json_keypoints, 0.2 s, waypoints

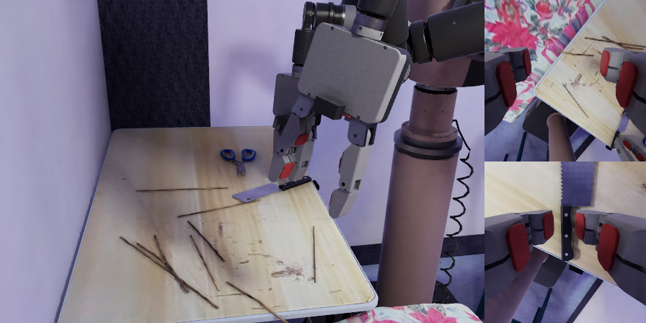R 331 -87 40, 10 9 -99, 43 -90 -4, 37. L 419 414 254, 28 1 -96, 61 -77 17, 106. Camera 632 1169 659, -13 -90 -41, -99 14 0
{"right": {"points": [319.6, -97.8, 159.4, 318.8, -61.5, 41.6, 343.4, -112.5, 39.3]}, "left": {"points": [385.7, 412.9, 368.7, 457.9, 365.5, 264.4, 380.8, 462.3, 242.7]}}

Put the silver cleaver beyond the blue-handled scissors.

{"right": {"points": [320.1, -97.1, 152.7, 318.2, -59.9, 34.7, 344.1, -114.2, 32.5]}, "left": {"points": [385.7, 413.1, 368.7, 457.8, 365.6, 264.3, 380.9, 462.3, 242.7]}}
